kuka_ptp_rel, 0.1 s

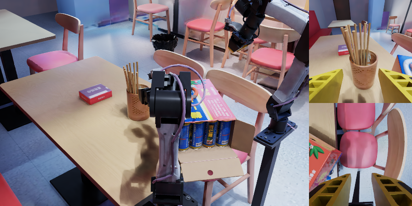R joints -12 74 86 -77 -4 -10, 274 -356 263, 44 -2 -90, -2 -100 1, 30. L joints -46 87 35 44 -31 -4, 350 69 193, 96 -26 -11, -26 -96 1, 52. Camera -406 728 729, 64 -58 -51, -67 -74 0

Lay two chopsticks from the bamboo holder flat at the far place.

R: GRIP(29.6)
L: PTP_REL {A1 0.35, A2 0.93, A3 0.54, A4 0.46, A5 0.40, A6 -0.11}
L: GRIP(52.1)
